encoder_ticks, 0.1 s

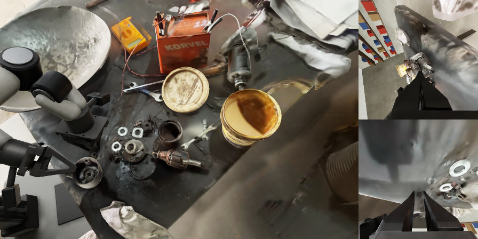R joints -48 -4 -69 -55 -23 83 -72, 456 -57 13, -15 -26 -95, 87 -49 0, 19. L joints 22 16 -44 -120 -114 1 -37, 409 -104 42, 75 -42 -52, -30 48 -83, 0. Camera 649 -314 558, 6 43 -90, 95 -30 -8
1501,2007,1267,1419,1789,2988,1228,19,2294,2235,1552,681,753,2058,1624,0

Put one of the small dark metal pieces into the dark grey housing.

1506,2005,1272,1424,1785,2986,1230,17,2292,2235,1551,679,754,2055,1605,0
